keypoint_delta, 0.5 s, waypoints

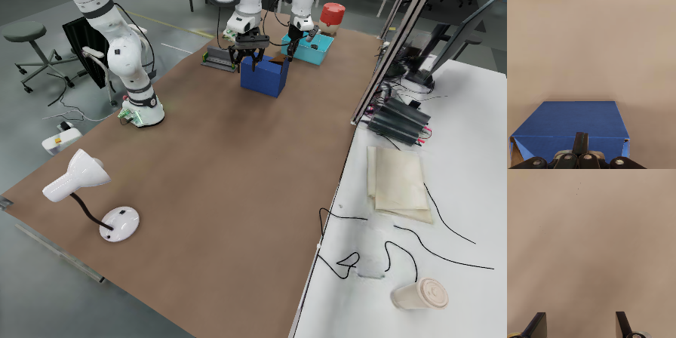R 1 531 888, 0 100 0, -97 0 -25, 60. L 236 633 1182, -1 100 1, -41 0 -91, 0. Camera 858, 5 81 58, 100 -6 0

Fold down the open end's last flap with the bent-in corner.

R500500500495500499504500501 L456524521501500500501500500
